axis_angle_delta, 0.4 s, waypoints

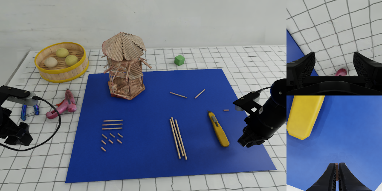R 264 -259 47, -2 0 -100, 49 -87 -1, 3. L 269 396 107, 11 -5 -99, 31 95 -2, 70. Camera 27 60 535, 66 -2 -75, -3 -100 0

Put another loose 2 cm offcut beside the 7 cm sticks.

right position: 0.2 14.6 0.8; rotation: 0.31 -0.52 0.79 8.6; gripper: 0.0
left position: 0.0 0.0 0.0; rotation: 0.80 0.50 -0.33 0.2; gripper: 7.0
